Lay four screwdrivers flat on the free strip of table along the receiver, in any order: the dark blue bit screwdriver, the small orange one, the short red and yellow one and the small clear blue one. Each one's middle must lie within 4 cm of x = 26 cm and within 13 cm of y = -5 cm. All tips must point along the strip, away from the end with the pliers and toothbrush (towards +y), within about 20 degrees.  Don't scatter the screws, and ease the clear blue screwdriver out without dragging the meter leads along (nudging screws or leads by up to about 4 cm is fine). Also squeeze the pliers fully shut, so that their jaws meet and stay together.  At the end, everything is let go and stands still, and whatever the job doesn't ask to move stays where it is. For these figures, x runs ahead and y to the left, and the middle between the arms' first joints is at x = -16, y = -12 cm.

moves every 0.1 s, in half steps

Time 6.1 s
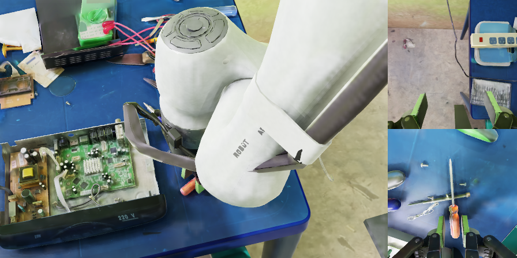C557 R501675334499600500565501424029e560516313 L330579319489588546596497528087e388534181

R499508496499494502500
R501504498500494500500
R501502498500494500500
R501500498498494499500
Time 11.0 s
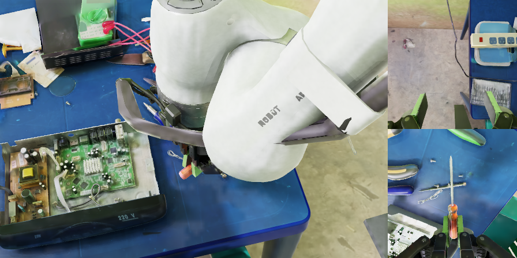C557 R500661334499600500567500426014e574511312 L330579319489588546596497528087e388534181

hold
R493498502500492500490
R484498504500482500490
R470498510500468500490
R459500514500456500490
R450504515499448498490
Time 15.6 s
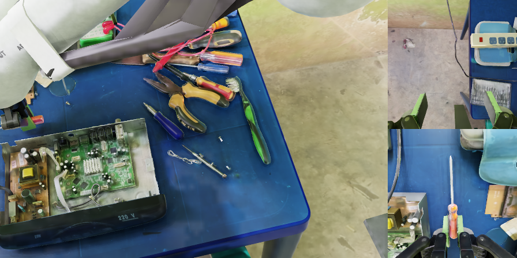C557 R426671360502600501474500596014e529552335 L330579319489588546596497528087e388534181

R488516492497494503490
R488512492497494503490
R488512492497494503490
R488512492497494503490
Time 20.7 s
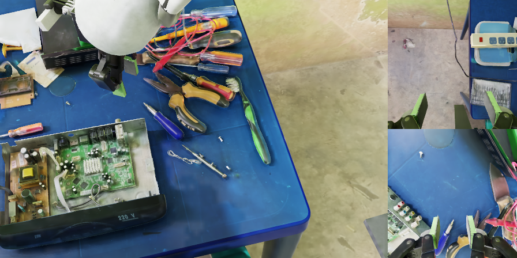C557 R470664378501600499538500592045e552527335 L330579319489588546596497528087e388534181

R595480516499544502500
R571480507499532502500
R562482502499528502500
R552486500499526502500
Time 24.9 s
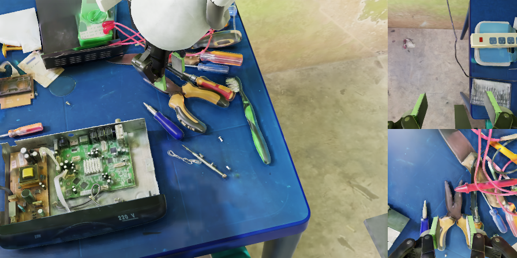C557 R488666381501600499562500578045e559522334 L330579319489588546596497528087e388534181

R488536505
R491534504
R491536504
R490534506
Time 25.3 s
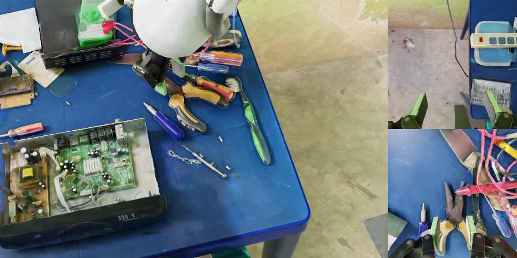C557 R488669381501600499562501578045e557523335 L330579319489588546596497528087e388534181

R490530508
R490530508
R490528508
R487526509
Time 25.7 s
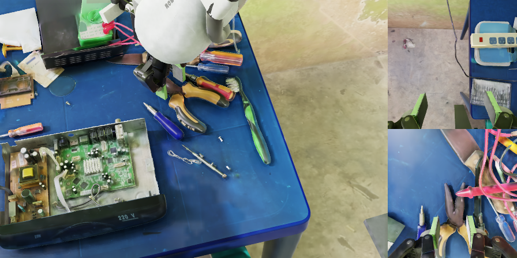C557 R488672381500600499562501578045e556525336 L330579319489588546596497528087e388534181

R487524509
R487522509
R489520509
R489518509
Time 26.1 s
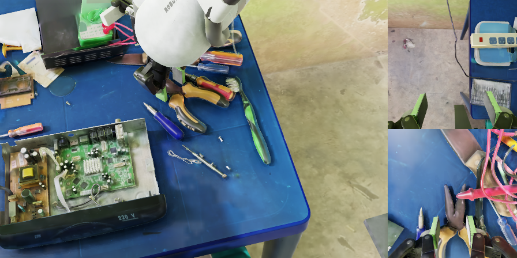C557 R488673381500600499562501578045e555525336 L330579319489588546596497528087e388534181

R489516509
R489514509
R489512509
R489512509
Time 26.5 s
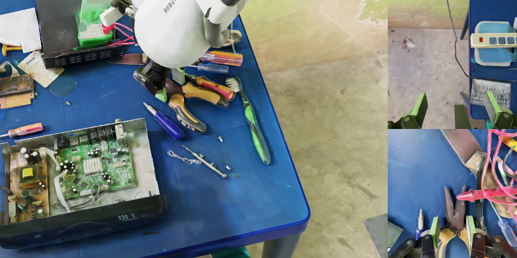C557 R488674381500600499562501578045e555526337 L330579319489588546596497528087e388534181

R492512508
R494510507
R497506503
hold
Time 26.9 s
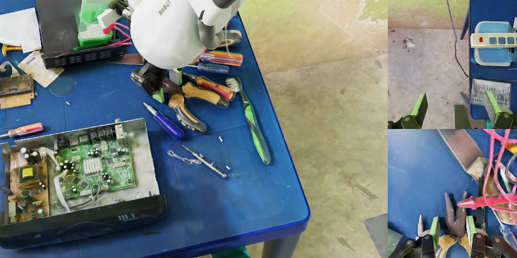C557 R486676382501600498562501578045e553527338 L330579319489588546596497528087e388534181

R502496501
R504494501
R504494501
R504494499
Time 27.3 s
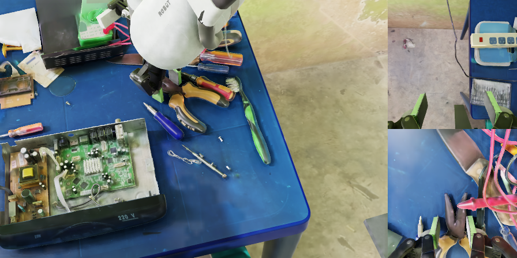C557 R486676382501600499562500578045e553528338 L330579319489588546596497528087e388534181

R504496499
R504496499
R504496499
R505496497
R505496497
R505496497
R505496497
R505496497
R505496497
R505496497
R505496497
R505496497
R503496497
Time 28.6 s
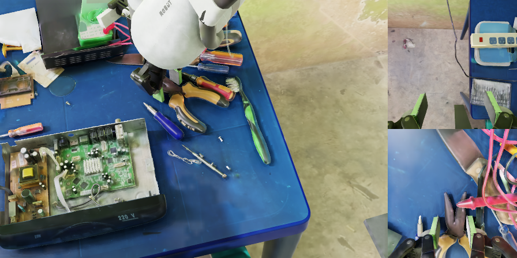C557 R486675382501600499562500578045e554527338 L330579319489588546596497528087e388534181

hold
hold
hold
hold
hold
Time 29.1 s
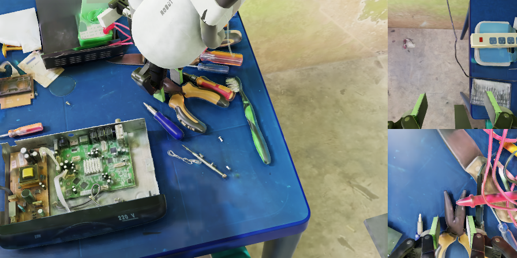C557 R487675382501600499562500578045e554527337 L330579319489588546596497528087e388534181

R500502500499500502460
R500502500499500502460
R498502499499500502460
R498502501499500502472
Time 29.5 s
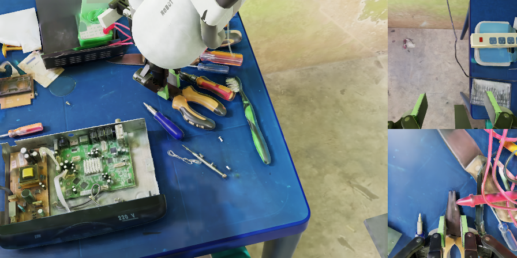C557 R487675382501600499562500578026e554527337 L330579319489588546596497528087e388534181

R498502501499500502475
R498502501499500502475
R498502501499500502475
hold
hold
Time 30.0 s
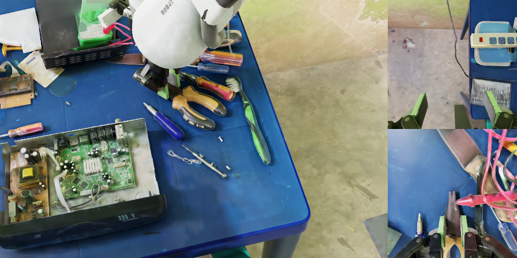C557 R487675382501600499562500578026e554527338 L330579319489588546596497528087e388534181

hold
hold
hold
hold
hold
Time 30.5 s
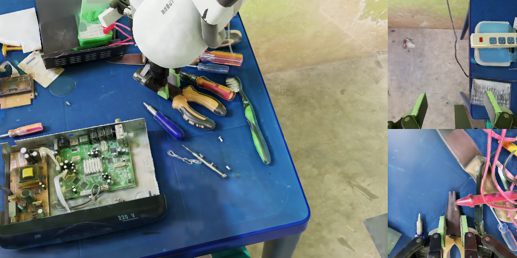C557 R487675382501600499562500578026e554527338 L330579319489588546596497528087e388534181

hold
R499498498500500500490
R499494496500504500490
R501494496500508500490
R502494494500510500490
R502496492500512500490
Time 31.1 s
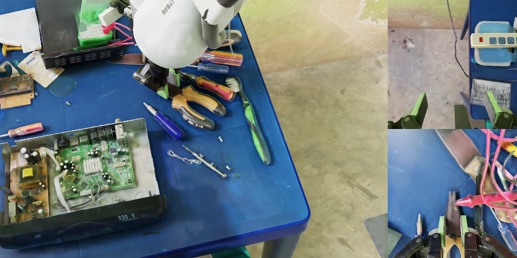C557 R487675382500600499563501577026e554527338 L330579319489588546596497528087e388534181

R504496493500512500490
R505498491500510500490
R505500491500510500490
R505500491501508498490
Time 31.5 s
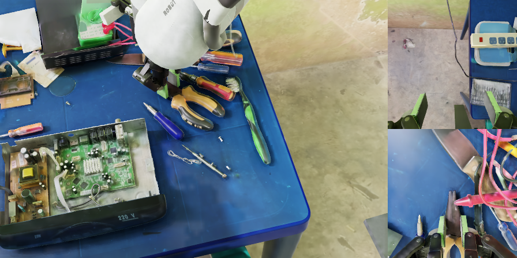C557 R487675382499600500565501576026e554527338 L330579319489588546596497528087e388534181

R505500491499508498490
R505500491499508498490
R505500491499506498490
R505500491499506498490
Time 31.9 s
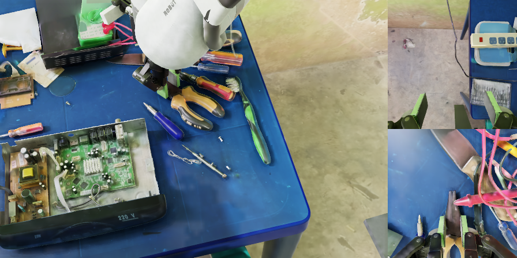C557 R487675382499600500566501575026e554527338 L330579319489588546596497528087e388534181

R505500491
R505500491
R505500491
R505500491
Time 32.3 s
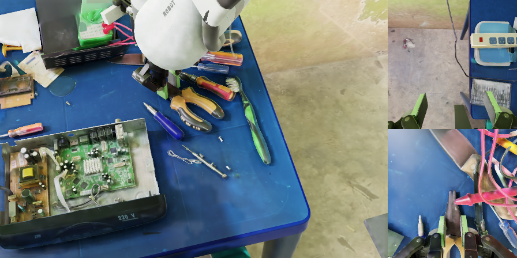C557 R487675382500600499567501574026e554527337 L330579319489588546596497528087e388534181

R504500493
R503498497
R504498501
R503498503
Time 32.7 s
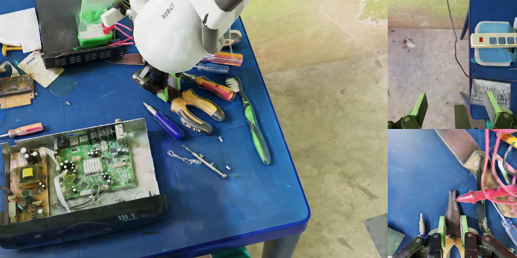C557 R487675381500600499567501574026e554527337 L330579319489588546596497528087e388534181

R503498505
R501498504
R501498504
R501498504500500500514
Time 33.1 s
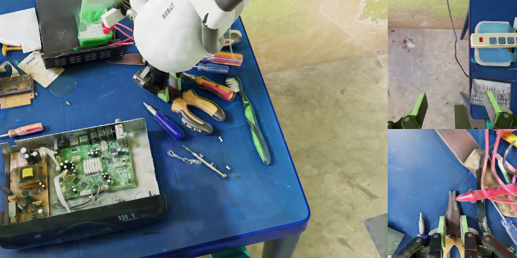C557 R487675381501600499567500574026e554526337 L330579319489588546596497528087e388534181

R498498506500500500510
R498498506500500500510
R496496505
R495496503
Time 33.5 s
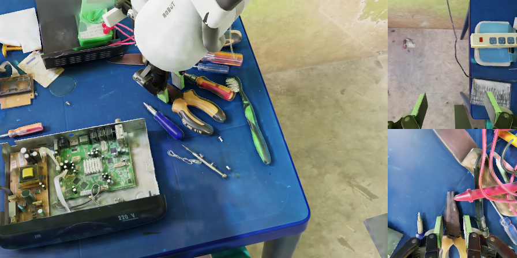C557 R488675381501600499567500574035e554526337 L330579319489588546596497528087e388534181

R495498503
R495498503
R496500501
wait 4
R498482501
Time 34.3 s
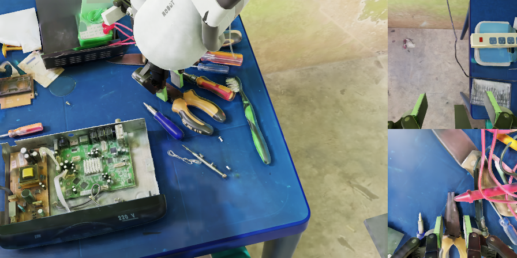C557 R488675381501600499567500574035e555526336 L330579319489588546596497528087e388534181

R498462499
R500434492
R500412484
R503424453499504502492
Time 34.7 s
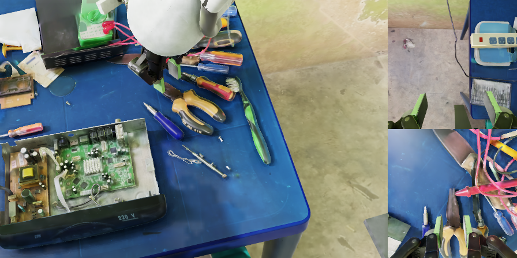C557 R486667381501600499567500574035e557523334 L330579319489588546596497528087e388534181

R506448427501508502492
R510476410499510502493
R514494419500510500500
R513508431500508500500
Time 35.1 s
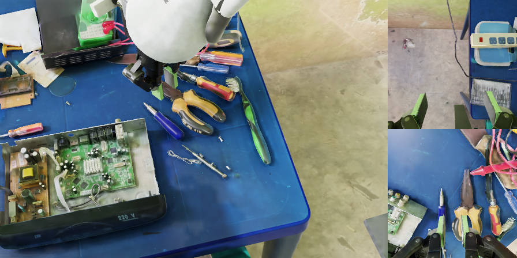C557 R487661371502600498569500572027e562519328 L330579319489588546596497528087e388534181

R509514446501508502500
R506518456503508503500
R502518463503506505500
R501514467503506505500
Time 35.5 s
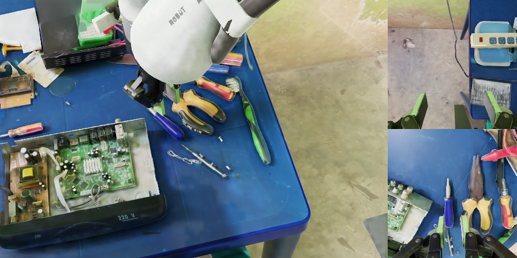C557 R487664365502600498571500570027e561518327 L330579319489588546596497528087e388534181

R501510475503504505500
R498512483503504505500
R499516489503504505500
R498520491503504505500
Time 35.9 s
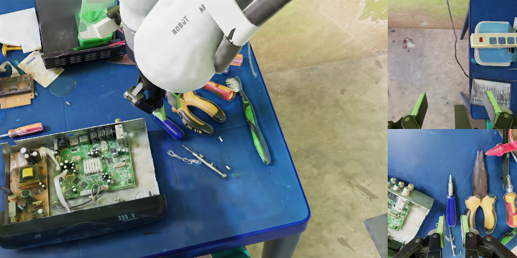C557 R488665363502600498572500570027e561518326 L330579319489588546596497528087e388534181

R498520491
R496522493
R495522495
R493522494
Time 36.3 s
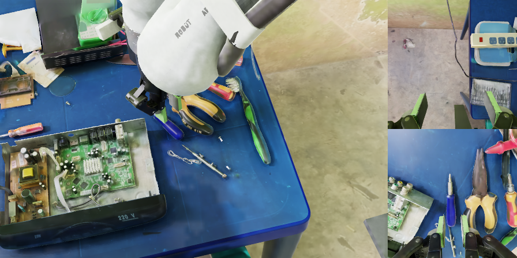C557 R488665363502600498572500570027e561518326 L330579319489588546596497528087e388534181

R493520494
R493520496
R493520496
R493520496
R495518495
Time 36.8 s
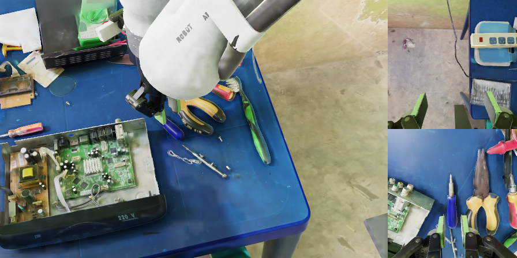C557 R488667362500600499572501569027e561519326 L330579319489588546596497528087e388534181

R497514497
R498506499
hold
R500496506
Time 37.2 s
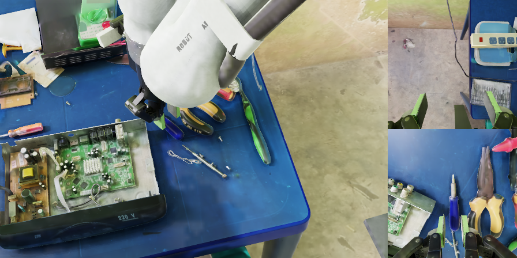C557 R487668361500600499573501569027e559519327 L330579319489588546596497528087e388534181

R500496506
R500496506
R501496504
R501496504
R499496504
R499496502
R499496502
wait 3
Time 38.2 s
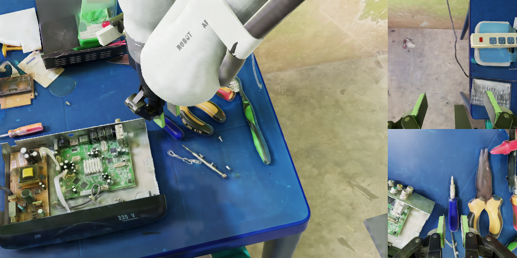C557 R487668362500600499573501569027e559520327 L330579319489588546596497528087e388534181

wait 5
R500506500
R498514499
R498522499
R498528499
R498532499
R498536499
R496538501
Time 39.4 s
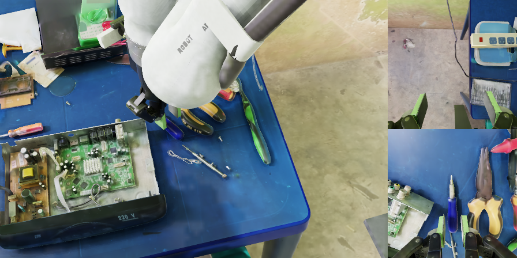C557 R488669362500600499572500569027e559520327 L330579319489588546596497528087e388534181

R493538502
R493536502
R491532502
R491528502
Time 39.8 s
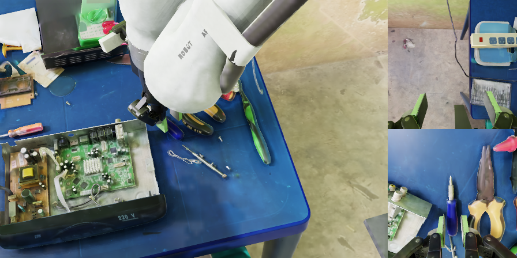C557 R488672362501600499572500569027e557521328 L330579319489588546596497528087e388534181

R491524502
R491522504
R491522504
R491520504
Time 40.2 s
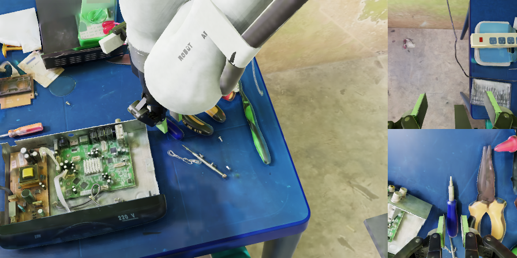C557 R488672362500600499572500569027e557521328 L330579319489588546596497528087e388534181

R491520502
R493516502
R496508501
hold
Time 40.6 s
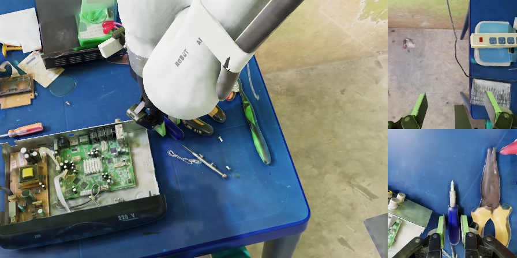C557 R487675362500600499573501569027e555523330 L330579319489588546596497528087e388534181

R500496500
R500494500
R502494499
R502494499
R502494499
R502494499
R502494499
R502494499
R502494499
R502494499
R502494499
R504496499
R505496497
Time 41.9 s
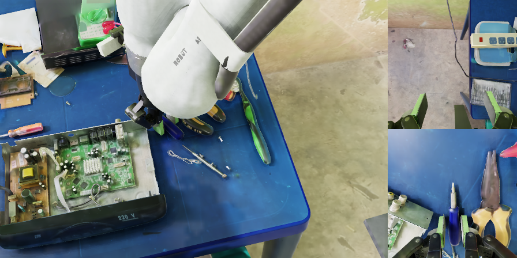C557 R486675362500600499573501569027e555523330 L330579319489588546596497528087e388534181

R505498497
R505498497
R507500498
R507500496
R505500497501500498473
R505500497501500498473
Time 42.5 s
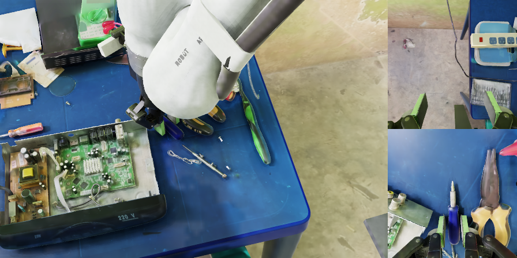C557 R487675362500600499573501569023e555523330 L330579319489588546596497528087e388534181

R502498499501500498473
R500500500500500500483
R499500502500500500483
R499500502500500500483
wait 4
R498484499
R498466501
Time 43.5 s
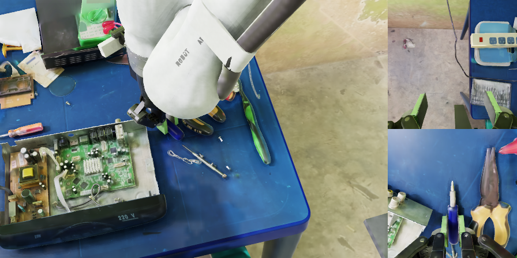C557 R487674362501600499573500569018e556522329 L330579319489588546596497528087e388534181

R499442502
R498420499
R499426498
R499440496
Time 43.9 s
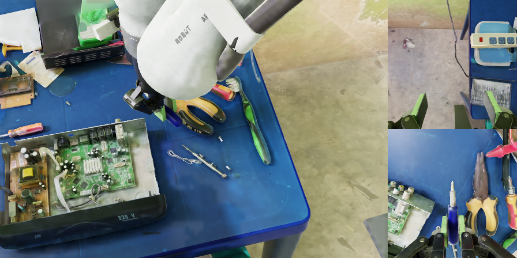C557 R487664363501600500573499569018e561518326 L330579319489588546596497528087e388534181

R500464492
R501484490
R499498489
R499502489
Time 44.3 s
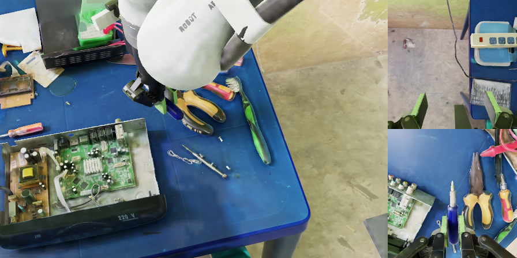C557 R488661363501600501573499569018e564516324 L330579319489588546596497528087e388534181

R496504491
R494502490
R494502492
R494502492
R494502492
R495502495
R497502497
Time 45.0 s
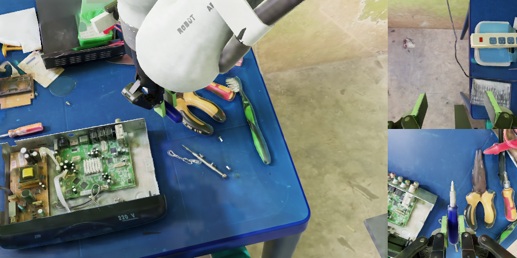C557 R487661362501600500573500568018e564516324 L330579319489588546596497528087e388534181

hold
R501502504
R501502504
hold
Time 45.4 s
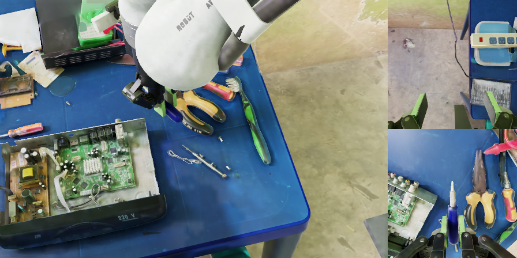C557 R487661362500600499573500569018e564516324 L330579319489588546596497528087e388534181

hold
hold
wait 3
R485502502500494500490
R470502502500486500490
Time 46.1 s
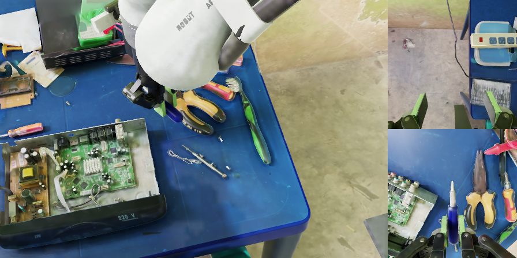C557 R487661362500600499572500570018e564517324 L330579319489588546596497528087e388534181

R442502507500472500490
R416502512500460500490
R396508515501452498490
R389514519499450496490
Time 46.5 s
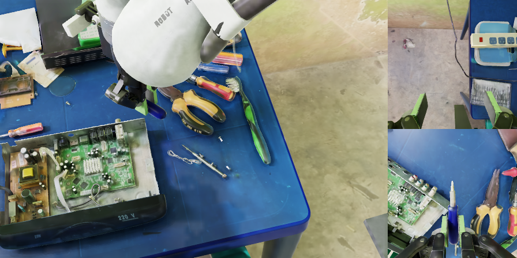C557 R477659361498600499557502582018e561518325 L330579319489588546596497528087e388534181

R386518522501448496490
R387520527502446494490
R388520529504446495490
R390520530504446495490
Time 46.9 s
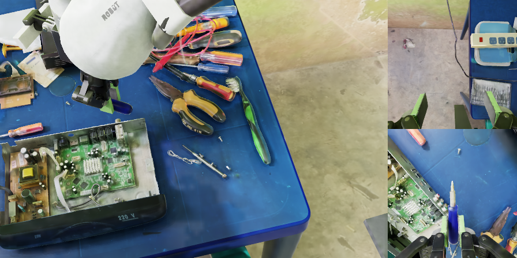C557 R462659362498600498533503594018e553524329 L330579319489588546596497528087e388534181

R390518530505446495490
R390518530505446495490
R390518530505446495490
R388518531505446495490
